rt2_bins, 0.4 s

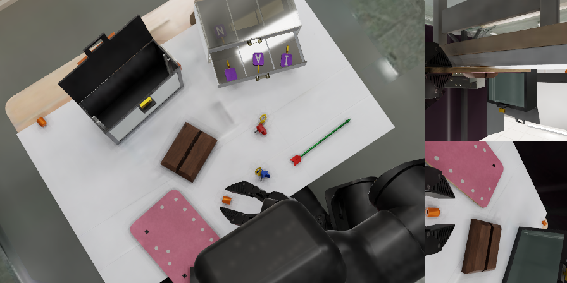R 184 -49 64, 59 50 -64, 64 -76 0, 39. L 86 106 5, 87 -50 0, 0 0 100, 6. Camera 145 22 1338, 14 -9 -99, -54 -84 0

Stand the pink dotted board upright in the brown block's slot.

0 142 97 146 90 105 164 146 130 129 160 131 126 125 255
